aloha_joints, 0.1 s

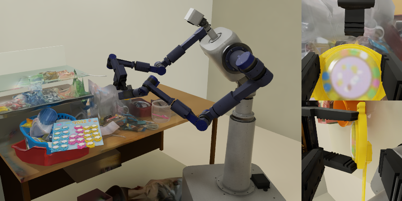R joints -1 90 88 -53 59 110 1, 584 -86 302, -25 79 -57, 18 -54 -82, 35. L joints 9 111 -70 -76 -41 68 41, 574 -47 283, 30 -87 -39, -95 -32 0, 38. Camera 623 1777 914, -10 -93 -34, -99 11 0
[0.164, 1.942, -1.229, -1.319, -0.717, 1.184, 0.707, 0.46, -0.009, 1.572, 1.540, -0.929, 1.028, 1.924, 0.022, 0.43]

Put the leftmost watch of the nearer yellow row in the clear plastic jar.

[0.164, 1.943, -1.229, -1.319, -0.717, 1.184, 0.707, 0.00, -0.027, 1.588, 1.528, -0.922, 1.017, 1.891, 0.012, 0.43]
